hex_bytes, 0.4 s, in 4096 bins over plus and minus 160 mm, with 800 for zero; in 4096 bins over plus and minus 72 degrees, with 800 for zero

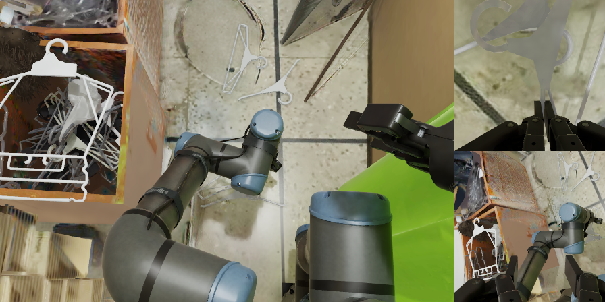R 164 470 174, -46 75 48, 74 62 -26, 50. L 76 1161 331, 0 100 -1, -75 1 66, 5. Camera 1211, -2 95 30, 100 2 0

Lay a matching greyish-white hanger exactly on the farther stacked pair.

8008008008008008006D07FE8017D2800800800FFF
